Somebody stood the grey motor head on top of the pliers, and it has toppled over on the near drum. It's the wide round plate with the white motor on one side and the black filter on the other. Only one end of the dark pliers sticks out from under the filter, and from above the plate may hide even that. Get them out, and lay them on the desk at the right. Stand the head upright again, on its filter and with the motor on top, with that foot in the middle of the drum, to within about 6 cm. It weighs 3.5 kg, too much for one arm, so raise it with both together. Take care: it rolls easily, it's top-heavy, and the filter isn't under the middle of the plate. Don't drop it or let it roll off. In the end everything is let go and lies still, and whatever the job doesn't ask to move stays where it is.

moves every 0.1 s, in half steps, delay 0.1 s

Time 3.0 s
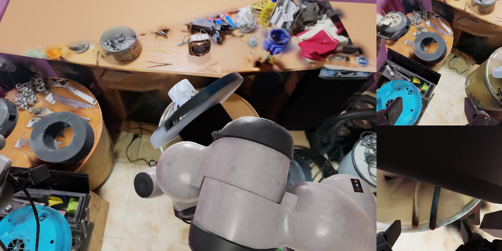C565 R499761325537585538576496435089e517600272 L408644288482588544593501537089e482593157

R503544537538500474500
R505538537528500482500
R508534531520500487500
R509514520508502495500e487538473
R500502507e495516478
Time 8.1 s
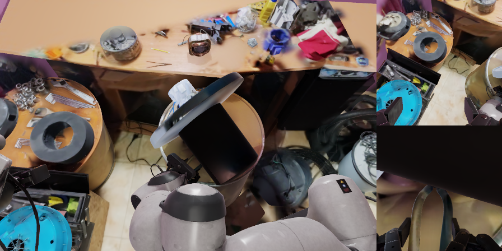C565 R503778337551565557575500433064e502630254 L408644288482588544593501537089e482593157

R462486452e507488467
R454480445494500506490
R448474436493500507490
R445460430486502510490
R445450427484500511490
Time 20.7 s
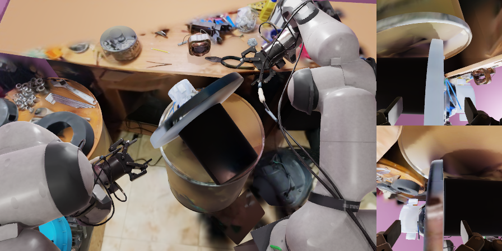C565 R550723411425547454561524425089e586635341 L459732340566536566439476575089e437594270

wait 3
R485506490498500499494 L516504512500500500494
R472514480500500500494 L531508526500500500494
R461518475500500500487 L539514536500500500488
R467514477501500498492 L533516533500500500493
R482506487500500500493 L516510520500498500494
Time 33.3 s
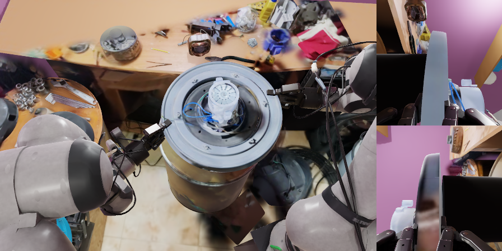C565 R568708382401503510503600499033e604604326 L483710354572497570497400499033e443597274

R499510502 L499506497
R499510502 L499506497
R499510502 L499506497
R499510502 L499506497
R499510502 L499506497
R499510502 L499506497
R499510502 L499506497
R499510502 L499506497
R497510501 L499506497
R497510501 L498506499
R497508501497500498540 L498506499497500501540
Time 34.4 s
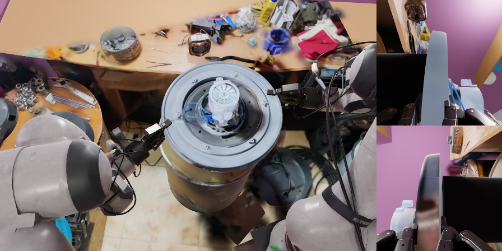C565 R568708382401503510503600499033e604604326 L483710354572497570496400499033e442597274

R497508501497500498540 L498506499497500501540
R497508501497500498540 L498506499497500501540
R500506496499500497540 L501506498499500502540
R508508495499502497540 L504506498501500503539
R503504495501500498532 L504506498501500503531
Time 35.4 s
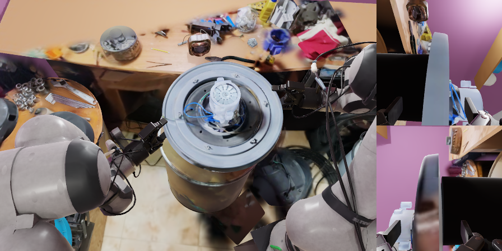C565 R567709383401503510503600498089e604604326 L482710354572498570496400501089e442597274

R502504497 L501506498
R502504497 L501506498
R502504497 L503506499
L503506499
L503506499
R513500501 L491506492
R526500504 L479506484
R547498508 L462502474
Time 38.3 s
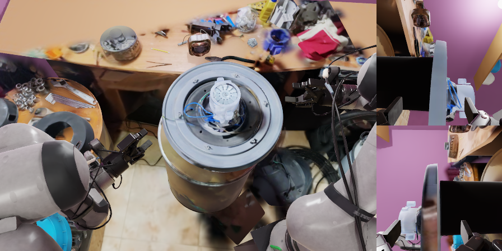C565 R586709386401504510504600498089e612611326 L466711344572498570497400501089e434596272

done
